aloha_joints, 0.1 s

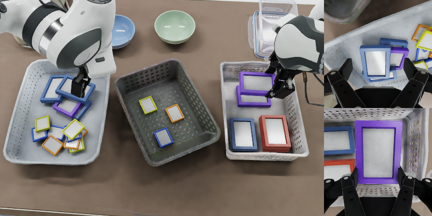R joints 9 2 1 -127 17 131 -89, 522 -254 97, 1 23 -97, 100 0 1, 66. L joints -22 2 -5 -124 15 120 75, 492 251 93, 0 25 -97, -96 28 7, 87. Camera 11 -2 858, 48 4 -88, 8 -100 -1
[-0.389, 0.043, -0.086, -2.170, 0.267, 2.098, 1.304, 0.99, 0.165, 0.034, 0.013, -2.221, 0.296, 2.281, -1.560, 0.76]

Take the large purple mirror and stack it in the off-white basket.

[-0.384, 0.100, -0.076, -2.155, 0.311, 2.115, 1.262, 1.00, 0.152, 0.128, 0.008, -2.181, 0.309, 2.311, -1.631, 0.58]
